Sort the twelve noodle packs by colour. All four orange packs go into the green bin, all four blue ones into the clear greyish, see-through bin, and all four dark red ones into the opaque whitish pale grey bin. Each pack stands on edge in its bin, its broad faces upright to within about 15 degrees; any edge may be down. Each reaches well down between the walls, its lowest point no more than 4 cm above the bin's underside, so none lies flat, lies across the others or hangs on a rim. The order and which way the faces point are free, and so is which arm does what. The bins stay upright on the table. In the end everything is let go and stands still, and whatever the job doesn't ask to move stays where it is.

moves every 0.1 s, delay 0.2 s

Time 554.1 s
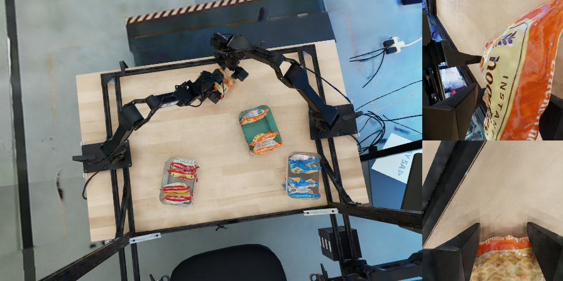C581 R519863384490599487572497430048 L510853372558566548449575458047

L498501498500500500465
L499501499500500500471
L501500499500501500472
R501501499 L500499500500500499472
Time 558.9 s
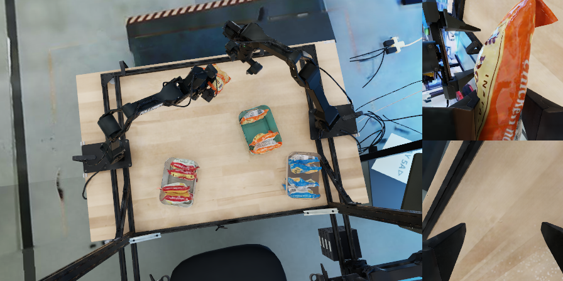C581 R531842384491598485571496430079 L503826366558566548450575458028

hold
hold
R500499500500500502500
R501493497499498505500
R503485495498496510500
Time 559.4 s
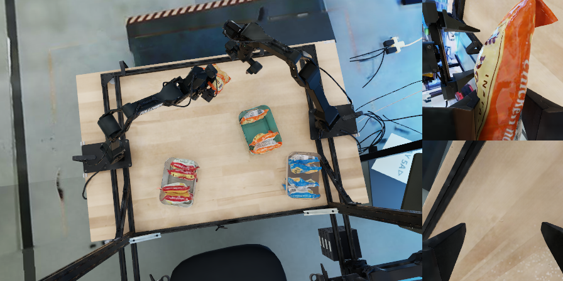C581 R531842384491598485572496430079 L503826366558566548450575458028

R504476493497494516500
R506469490497492521500
R508465487498490525500
R510459484501489528500
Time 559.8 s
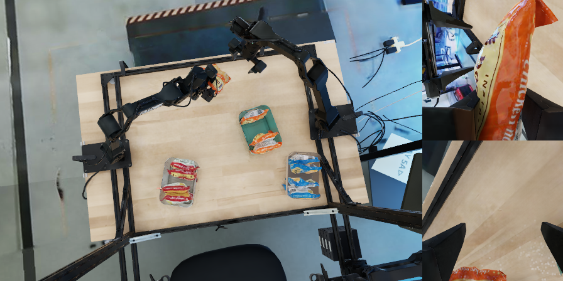C581 R532835382476595481575506434079 L503826366558566548450575458028

R514458480503487530500
R517457476505487532500
R519459473508486533500
R522462470510486532500
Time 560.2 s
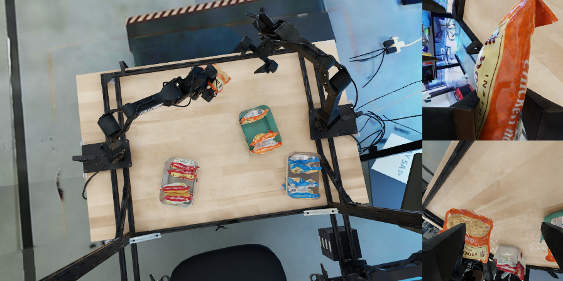C581 R536819376444579476576537447079 L503826366558566548450575458028

R524466468512487531500
R524472469513488530500
R523477470514489527500
R521482472513491523500
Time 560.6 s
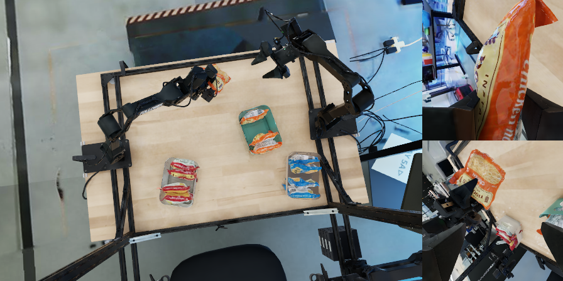C581 R545803364419552472559574467079 L503826366558566548450575458028

R518487475511493519500
R514492481509494514500
R508496489506497509500
R503498496503499504500
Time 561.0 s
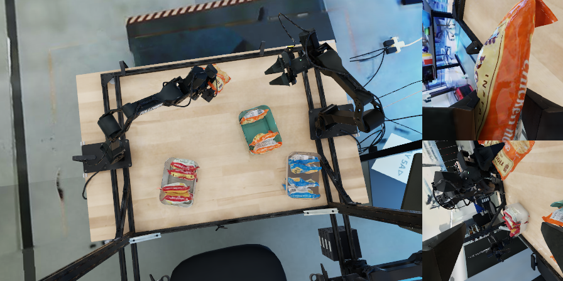C581 R553796354410530469535593486079 L503826367558566548450575458028

hold
hold
hold
hold
